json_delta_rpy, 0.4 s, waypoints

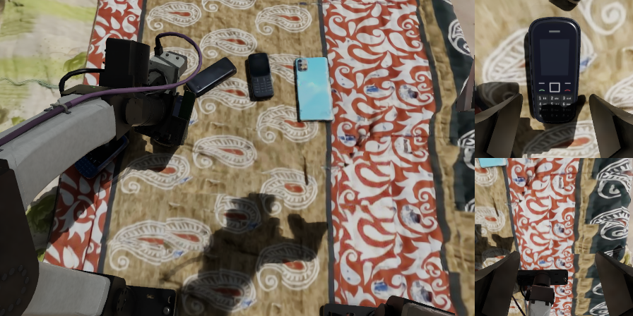R 277 -282 295, 45 -2 -89, -1 -100 2, 87. L 348 192 25, 47 -15 -87, -30 -95 0, 77. Camera 57 -2 646, 35 6 -94, 8 -100 -4

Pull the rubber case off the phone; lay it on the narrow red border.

{"left": {"position": {"x": 2.0, "y": 1.1, "z": -6.9}, "rotation": {"roll": 0.0, "pitch": 0.0, "yaw": 1.0}}}
